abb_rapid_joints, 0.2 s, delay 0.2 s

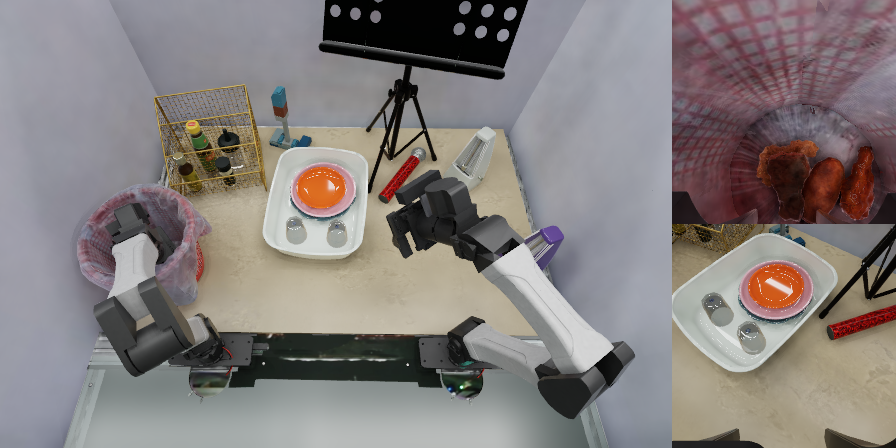R joints 33 58 64 -51 -2 -2, 215 -163 223, 57 41 -71, 59 -81 0, 74. L joints 32 72 41 -36 -9 -9, 191 445 57, 26 34 -91, 68 -72 -8, 52. Camera -169 -5 954, 49 1 -87, 1 -100 0
T_ROB_R: MoveAbsJ [32.6,58.3,63.9,-51.2,-2.2,-2.4], vmax, fine, tool0;
T_ROB_R: g_MoveTo 73.9;
T_ROB_L: MoveAbsJ [31.6,71.9,41.2,-36.0,-8.7,-9.1], vmax, fine, tool0;
T_ROB_L: g_MoveTo 51.7;

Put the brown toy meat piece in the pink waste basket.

T_ROB_R: g_MoveTo 74.0;
T_ROB_L: MoveAbsJ [30.8,65.5,61.2,-54.1,-8.4,-10.1], vmax, fine, tool0;
T_ROB_L: g_MoveTo 52.4;
